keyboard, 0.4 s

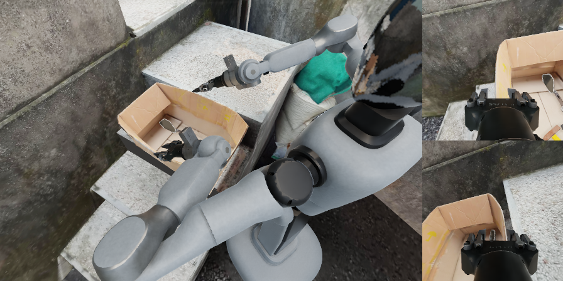R -77 670 776, -78 55 29, 51 29 81, 48. L -221 702 444, -75 55 37, 53 16 83, 47. Camera 988, -1 82 57, 100 1 0

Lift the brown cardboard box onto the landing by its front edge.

R> a10 f43 w6 L> d4 f33 w1 x1
